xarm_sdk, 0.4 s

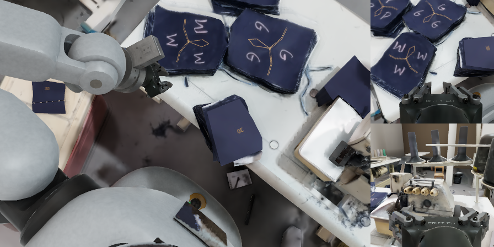R 296 -353 207, 94 22 -27, 22 -97 -1, 102. L 290 239 128, 38 -17 -91, -48 -88 -3, 25. Camera 100 35 1043, 14 12 -98, 63 -78 0
right.set_servo_cartesian([296.3, -352.8, 207.0, -177.3, -74.4, 10.2])
right.set_gripper_position(850)
left.set_servo_cartesian([289.5, 239.2, 128.1, -178.0, -24.4, -29.7])
left.set_gripper_position(210)

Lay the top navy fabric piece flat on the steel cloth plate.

left.set_servo_cartesian([321.7, 139.0, 105.6, -179.8, -35.9, -29.4])
left.set_gripper_position(216)
